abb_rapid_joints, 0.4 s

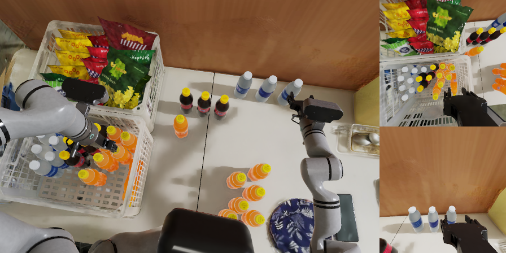R joints 20 108 -89 -92 -167 -50 197, 547 -291 198, 85 -1 -53, -1 -100 0, 63. L joints 64 22 26 111 43 58 -205, 245 287 298, 1 1 -100, -7 -100 -1, 42. Camera 127 21 1008, 30 5 -95, 18 -98 0
T_ROB_R: MoveAbsJ [19.7,108.1,-88.9,-91.7,-166.9,-49.7,196.7], vmax, fine, tool0;
T_ROB_R: g_MoveTo 62.8;
T_ROB_L: MoveAbsJ [64.3,21.8,26.0,111.4,43.2,58.3,-204.9], vmax, fine, tool0;
T_ROB_L: g_MoveTo 41.9;

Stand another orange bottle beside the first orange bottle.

T_ROB_R: g_MoveTo 64.2;
T_ROB_L: MoveAbsJ [66.7,5.7,29.5,119.6,49.8,59.9,-195.0], vmax, fine, tool0;
T_ROB_L: g_MoveTo 42.7;
